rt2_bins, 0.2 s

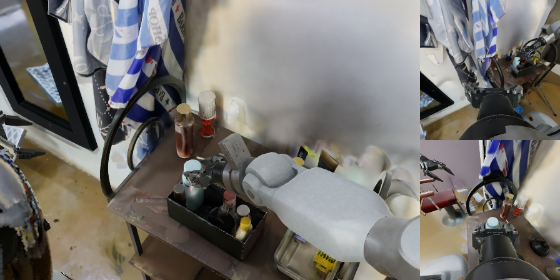R 482 149 158, 19 75 -64, 97 -24 0, 52. L 300 458 233, 75 -31 -59, -39 -92 -3, 102. Camera 17 -229 947, 54 38 -75, 58 -82 0

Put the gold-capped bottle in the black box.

0 128 128 133 128 128 128 108 128 128 128 128 128 128 0
